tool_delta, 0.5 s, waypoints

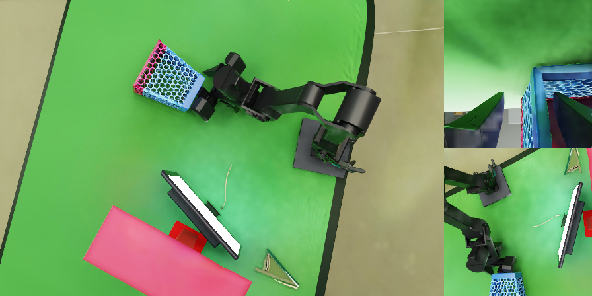R -56 971 273, -66 61 43, -57 -4 -82, 38. Camera 1005, 0 100 9, 100 0 0

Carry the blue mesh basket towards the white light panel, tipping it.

R498500474499497500498
